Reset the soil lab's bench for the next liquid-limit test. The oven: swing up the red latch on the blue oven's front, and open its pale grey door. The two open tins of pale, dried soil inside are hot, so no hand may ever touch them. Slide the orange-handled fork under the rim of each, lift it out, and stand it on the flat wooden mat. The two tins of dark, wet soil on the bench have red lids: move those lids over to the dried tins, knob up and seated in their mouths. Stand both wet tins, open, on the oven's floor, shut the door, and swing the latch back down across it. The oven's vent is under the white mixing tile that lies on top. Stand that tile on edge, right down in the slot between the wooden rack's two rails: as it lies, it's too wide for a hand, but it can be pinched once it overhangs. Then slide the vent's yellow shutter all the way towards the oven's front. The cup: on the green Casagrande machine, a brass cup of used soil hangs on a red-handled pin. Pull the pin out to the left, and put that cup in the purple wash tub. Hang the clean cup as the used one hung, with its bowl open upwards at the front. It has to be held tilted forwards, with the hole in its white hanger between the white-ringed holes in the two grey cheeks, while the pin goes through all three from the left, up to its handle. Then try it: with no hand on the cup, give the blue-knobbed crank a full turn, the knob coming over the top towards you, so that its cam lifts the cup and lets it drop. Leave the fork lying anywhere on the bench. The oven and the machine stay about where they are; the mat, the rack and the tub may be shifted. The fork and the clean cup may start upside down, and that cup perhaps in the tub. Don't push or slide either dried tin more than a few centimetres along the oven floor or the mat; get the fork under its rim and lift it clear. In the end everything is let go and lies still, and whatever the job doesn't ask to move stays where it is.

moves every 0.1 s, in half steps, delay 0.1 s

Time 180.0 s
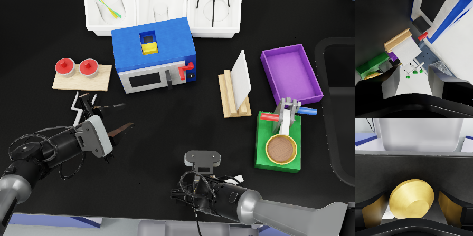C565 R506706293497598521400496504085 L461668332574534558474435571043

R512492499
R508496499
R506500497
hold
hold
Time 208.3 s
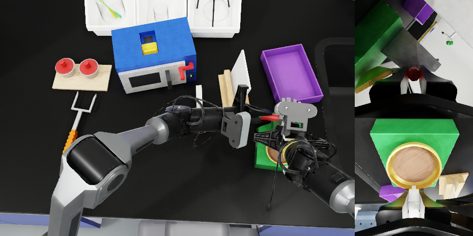C565 R556687327510577562401499517016 L546684334596525513510426566015

L482500504
L473502507
L464502506
L460502506
L462502506
L466502503
L474500503
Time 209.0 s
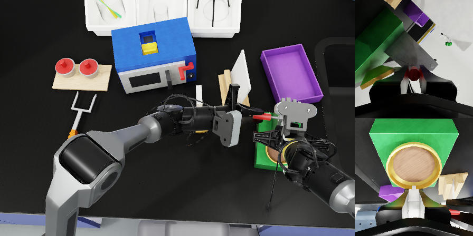C565 R556687327510577563401499517016 L541684335596525513510427567015

L480500502
L488500499
L490502499
L492502499
L494502499
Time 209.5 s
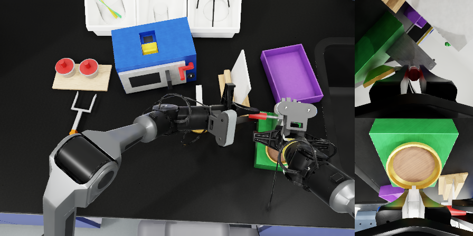C565 R556687327510577563401499517016 L539683336596525513510426567015

L494502499
L494502499
hold
hold
hold
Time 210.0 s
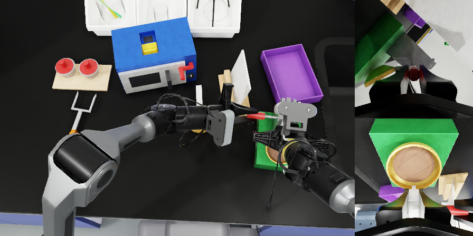C565 R556687327510577563401499517016 L538683336596525513510426567015

hold
L496502500
L490502501
R499496492 L474502503
R496490484 L462504504
R493470473 L414498501496486502490
R490450465 L373492495492474503490
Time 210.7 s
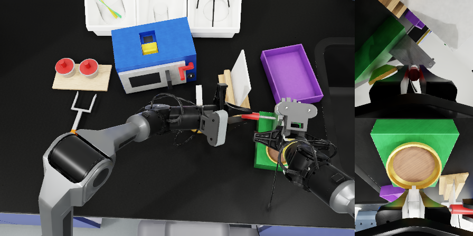C565 R556687327510577562402499518016 L533684336596525513510426567015

R489406471502496500490 L342482490490466503490
R490370485 L335476495488462501490
R496362517504490502490 L331476495488460501490
R500374540506486503490 L331478495486460501490
R515410591510478503490 L330480493484460504490
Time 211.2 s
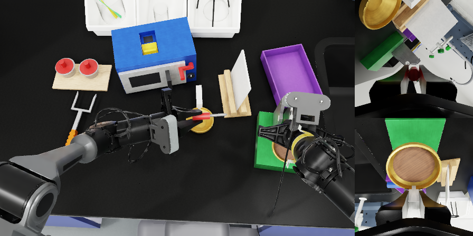C565 R556668324511578562402499518016 L500676334590527535495429570015

R526436634514472503490 L332484491482460504490
R533456668516466500490 L346488491482464504490
R531456684522464502490 L359496494482466504490
R531448688526464503490 L399504496484476504490
R533440688528466503490 L430512499484482502490
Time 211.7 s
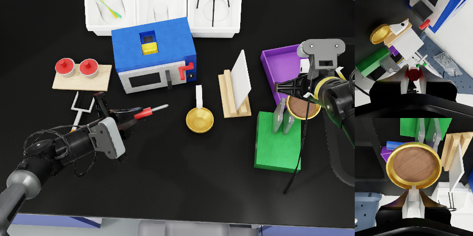C565 R565662349501579561400500502016 L467667332577530557477430568015

R527460666516470502490 L464522504484490500490
R518484643506476501490 L481528508484494498490
R504536596480484500490 L491530511486494497490
R492574563462490498490 L493530513486494497490
R488582535462494500490 L493530515486494497490
